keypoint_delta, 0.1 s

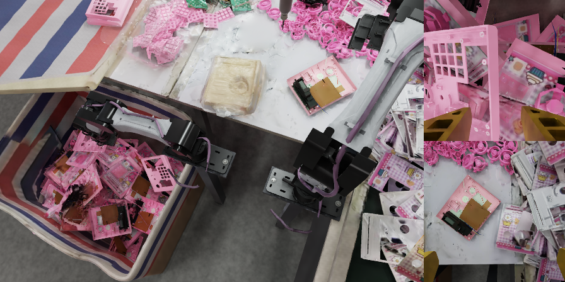R 295 563 414, 16 89 43, 92 2 -39, 94. L -617 1219 519, -29 93 20, 93 33 -19, 41. Camera 863, -11 92 37, 99 12 0

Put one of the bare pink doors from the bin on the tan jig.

R500500500 L492519506490497499499498496
